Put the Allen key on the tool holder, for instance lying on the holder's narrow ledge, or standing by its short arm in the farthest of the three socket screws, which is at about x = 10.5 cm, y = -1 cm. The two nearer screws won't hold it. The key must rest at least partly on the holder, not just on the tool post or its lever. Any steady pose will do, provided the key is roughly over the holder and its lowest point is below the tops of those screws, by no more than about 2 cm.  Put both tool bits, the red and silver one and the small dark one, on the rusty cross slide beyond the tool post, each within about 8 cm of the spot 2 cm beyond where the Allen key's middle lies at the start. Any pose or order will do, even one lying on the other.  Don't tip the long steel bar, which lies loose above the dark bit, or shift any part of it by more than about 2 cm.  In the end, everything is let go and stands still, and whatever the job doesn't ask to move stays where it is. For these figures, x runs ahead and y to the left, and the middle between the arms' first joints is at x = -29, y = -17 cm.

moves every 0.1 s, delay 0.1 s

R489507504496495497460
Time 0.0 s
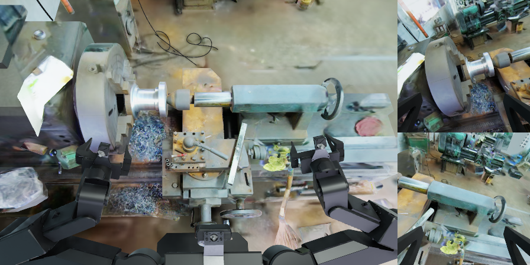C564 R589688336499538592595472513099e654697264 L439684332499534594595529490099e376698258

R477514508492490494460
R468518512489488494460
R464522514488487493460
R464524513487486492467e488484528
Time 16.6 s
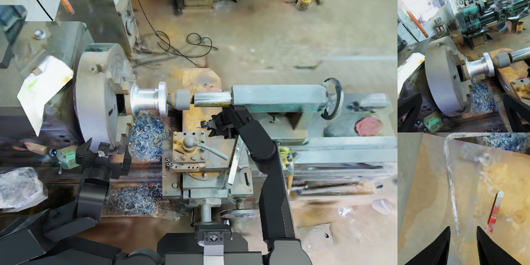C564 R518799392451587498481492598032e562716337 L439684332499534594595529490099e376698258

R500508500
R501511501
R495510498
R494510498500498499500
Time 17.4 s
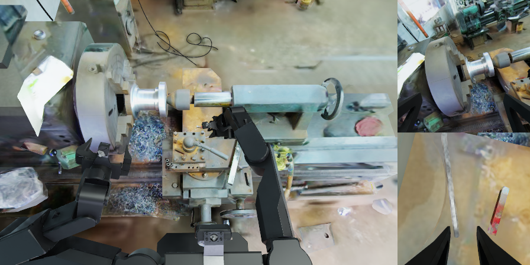C564 R519803392449586497481492598032e557720336 L439684332499534594595529490099e376698258

R500500500500500500500
R500500500500500500500
R501502499
R501502499
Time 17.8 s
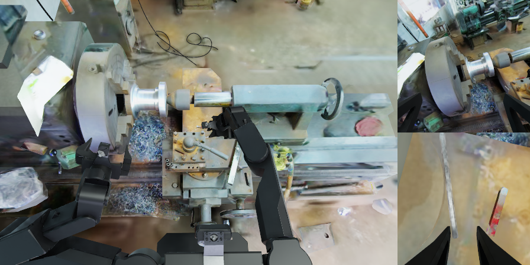C564 R519803393450586498481491598032e557720336 L439684332499534594595529490099e376698258

R501502499
R501503499500500499468
R501503499500500499468
R500503498499500500481
R499502498499500500491
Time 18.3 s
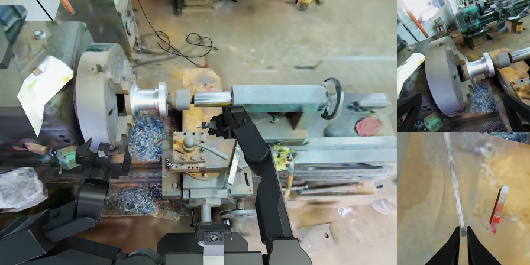C564 R519803393450587497480492598009e557720336 L439684332499534594595529490099e376698258

R500503500500500499492
R500502500500500500493
R503502501501501499493
R503502501501502499493
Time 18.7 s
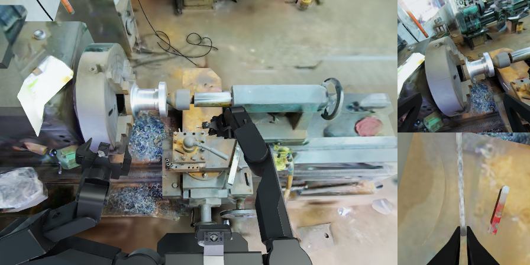C564 R520803393450587497481492598008e557720336 L439684332499534594595529490099e376698258

R505502500500504500493
R508501500499506501493
R509501500499505501493
R509501500499506501493e526503499
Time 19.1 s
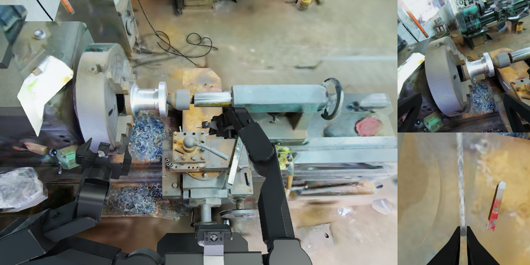C564 R521803393451587501486492599008e563720336 L439684332499534594595529490099e376698258

R506501500500507501493e529504499
R503501498499506503493
R502501496499503502493
R498501497
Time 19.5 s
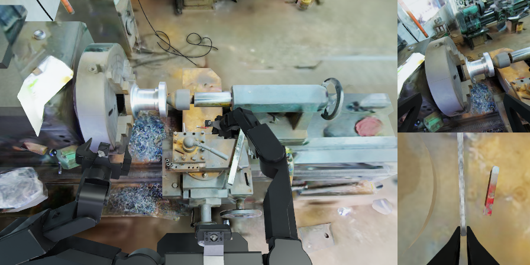C564 R524803394452588505495491599008e571721336 L439684332499534594595529490099e376698258

R497501496
R497502497
R497501496
R498502498
R498502497
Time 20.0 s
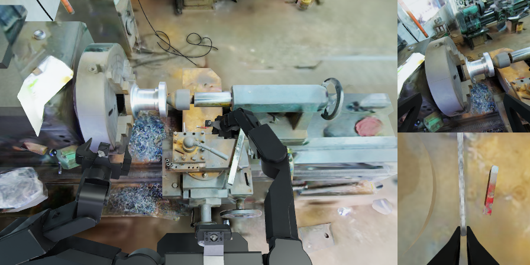C564 R524803394451587506496491600007e572721336 L439684332499534594595529490099e376698258

R499502498
R499501498
R499502498
R498501498
R499501499
R499501498
R499501499
R499501499500500500519 L500500500500500500460
R499501499500500500519 L500500500500500500460
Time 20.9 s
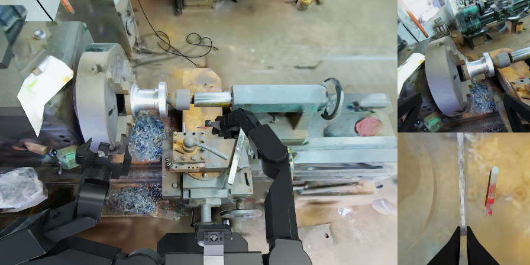C564 R524803394451587505496491600008e573721336 L439684332499534594595529490092e376698258

R499500499500500500516 L500500500500500500460
L500500500500500500468
L500500500500500500484
L500500500500500500495
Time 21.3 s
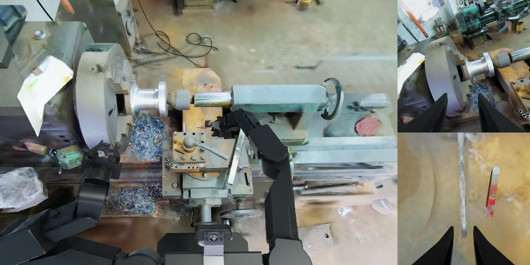C564 R523804394451587506496492600024e573722336 L439684332499534594595529490034e376698258

hold
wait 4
R496487500500499500500 L506508510497503503500
R493474500501498500500 L513516521494507505500
R493459502503496503500 L519528534489510506500
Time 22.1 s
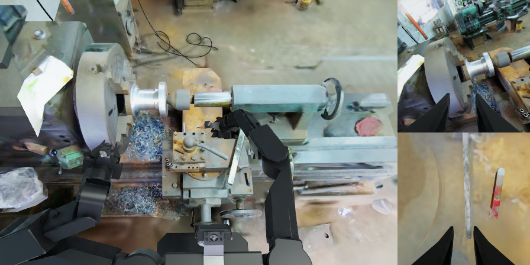C564 R522803392452587503495494600024e574721336 L440685334501534594594533487031e376698260

R497447505505496505500 L523533542486512507500
R509441501505497508500 L523536545486512507500
R517442493503497512500 L523537545486512506500e512495535
R531448485502498513500 L522541544486512506500e513495535
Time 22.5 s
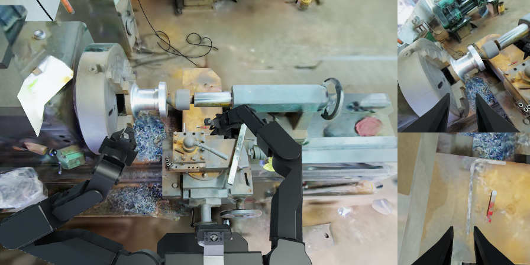C564 R522788388444583501489492599024e585714334 L451697348514549586584540464031e379698272

R537452481502498513500 L521539544488511507500
R539459473502498513500 L522538543489511505500
R540465470502498512500 L523544543487512506500
R541473464501499510500 L522546541487512506500
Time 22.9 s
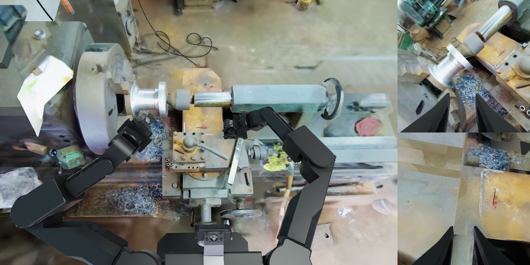C564 R536773378430571498488490599024e609709325 L461712363524563574570542442031e385697285

R542480464501500509500 L522544542488511505500
R540490460501500509500 L522547540488511506500
R540500459500501507500 L522548539488511506500
R537509456499502506500 L522549538489511506500
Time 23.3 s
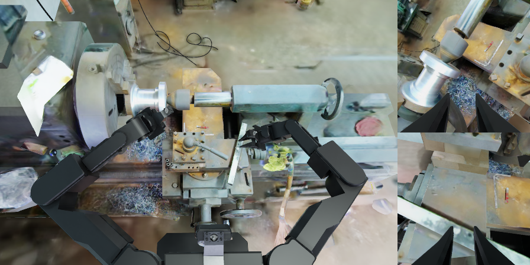C564 R552768362421561497488490599024e629709310 L472728376532575558552538423031e395699301

R536512459500504505500 L521549538489510506500
R533517459499504504500 L520550534489509507500
R532523459498504504500 L519548532490509507500
R524530466497505504500 L516543526491507506500
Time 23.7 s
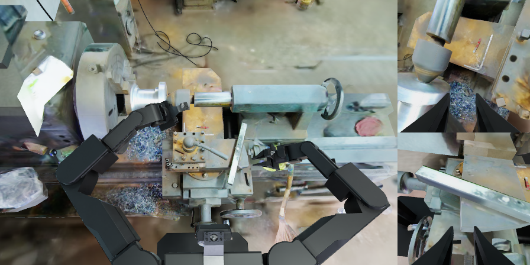C564 R565775344416555498493493599024e643713294 L483745387535585540532529410031e409701315

R520537471497505503500 L512539524493505506500
R512537482497503502500 L508532517495504505500
R508535489497503501500 L505527514495502504500
R506521500 L503522509496502503500
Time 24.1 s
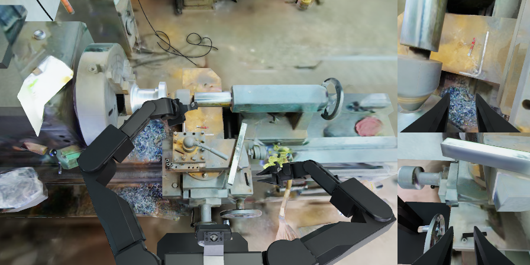C564 R570788332413549498497498600024e647718286 L490757394533590529520523405031e422703324

R506510506 L502520508497501503500
R505501511503501499500 L501514504498500502500
R504499511503501499500 L499509503
R504500511502502498500 L498505501
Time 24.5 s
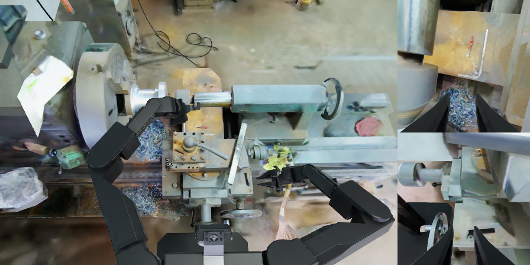C564 R571793330413549498498500600024e647720286 L491762396532591526517521404031e427705327

R503499511 L498505501
R502498509 L499505501
R500497507 L499505501
R500498504 L499505500
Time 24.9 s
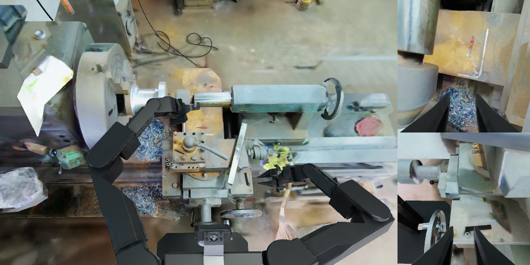C564 R572793331414550500499499600024e647720286 L491762396532591526517521404031e427705327

L500503500
hold
hold
hold
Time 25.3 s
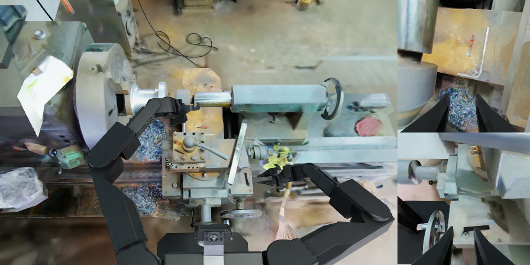C564 R572793332414550500499498600024e646720286 L491763396531591525518521404031e428705327

hold
hold
R499512496499500501540 L506514501497504502500
R498525491498500502540 L511528503493508504500
R499536485497499501539 L515536505492507506500
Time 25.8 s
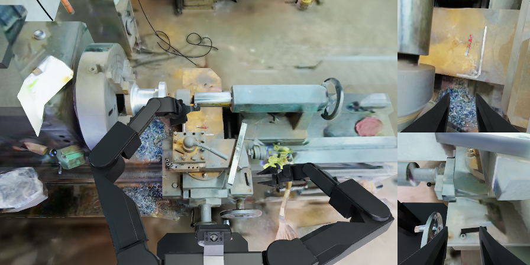C564 R571794333412548502500497600058e645722288 L493768396531593519510517402031e432706329

R498541491496499501519 L510536503493504504500
R497539504498500501508 L502533500494502502500
R497537510 L498531499495500502500
R498531512 L497531497495499502500
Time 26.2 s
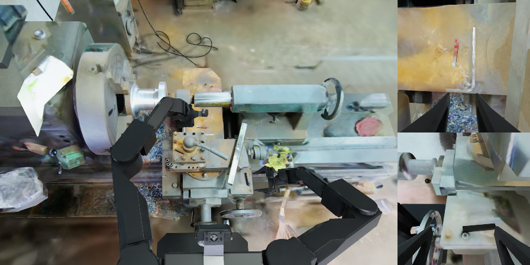C564 R569806333411545500499499600076e642728292 L497779396528595510503510401031e444710333

R501524515 L500529496496500501500
R500519518500499499500 L504525496497501501500
R501512509 L502515497
R503508502 L499511499499500501500
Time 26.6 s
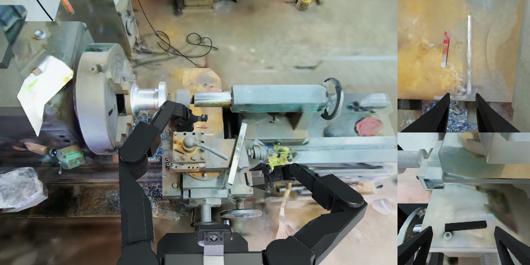C564 R567813339411545500499499600076e636734298 L497790394526596506502505400031e449715334

R504504497 L498511499
R504503497 L499513499498500500500
R504503496 L501512497
R504503497 L501510500
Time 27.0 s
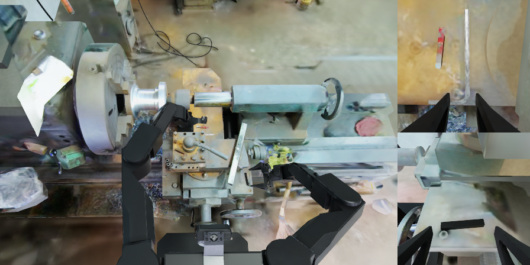C564 R568814340411545499499499600076e635734299 L497794394526596504501504400031e451717334

R502502498 L500508499
R501501499 L498509499
L499509498499500500500
L500507499
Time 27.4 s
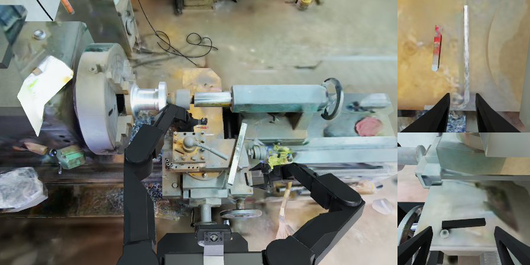C564 R568815340411545499499499600076e635734299 L497797394526596504501504400031e453719334

L501503500
hold
hold
hold
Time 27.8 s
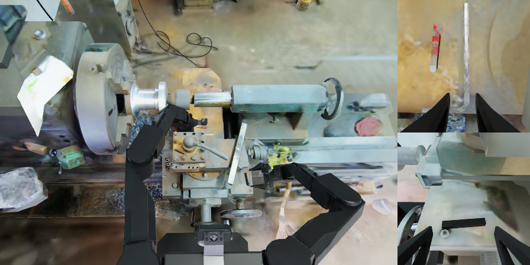C564 R568815340411545499499499600076e635734299 L497798394526596504501503400031e454719335

R499501499 L500503499
R497503498 L499506499
R497502499 L499507499
R495503497 L500508499
R493505497 L501507500
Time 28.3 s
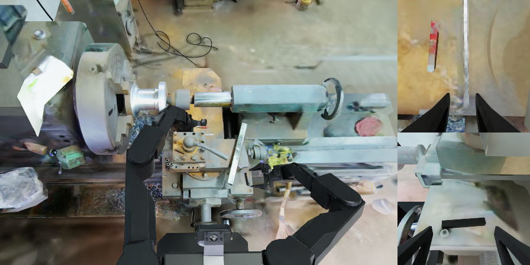C564 R568815340411546499499499600076e635734299 L497800394526596503501503400031e454720335

R493504496 L501506499
R490504497 L500506499
R488503498 L499506500
R488502498 L499505500
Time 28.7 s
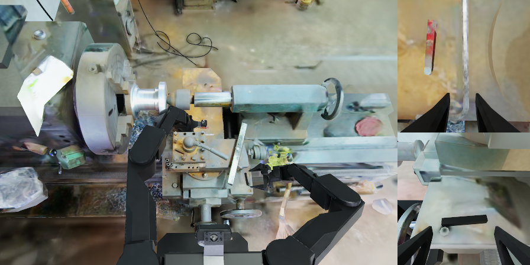C564 R568817339412547500499499600076e635735299 L497802394526596504501503400031e456721335

R488502498 L500504499
R489502499 L500505499
R488502498 L500505499e507502500
R486503498 L500505499
